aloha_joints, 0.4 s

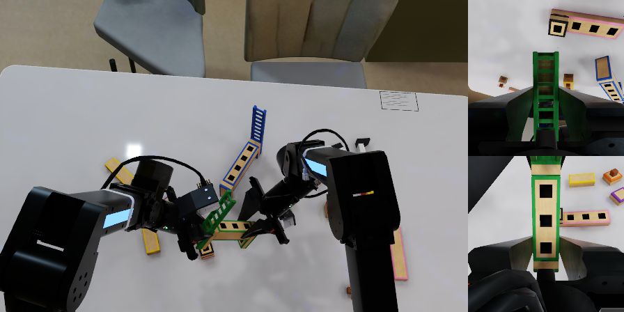R joints 11 147 98 -56 -45 77, 359 -50 97, -34 70 -63, 94 31 -16, 31. L joints -19 117 60 -11 36 44, 341 31 149, 7 -61 -79, 94 31 -16, 31. Camera 6 -11 1023, 50 -2 -86, -4 -100 1
[-0.325, 2.049, 1.043, -0.193, 0.628, 0.769, 0.37, 0.187, 2.558, 1.705, -0.984, -0.777, 1.351, 0.37]

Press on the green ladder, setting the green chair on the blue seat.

[-0.313, 2.032, 1.032, -0.189, 0.648, 0.791, 0.00, 0.181, 2.567, 1.712, -0.997, -0.781, 1.353, 0.00]
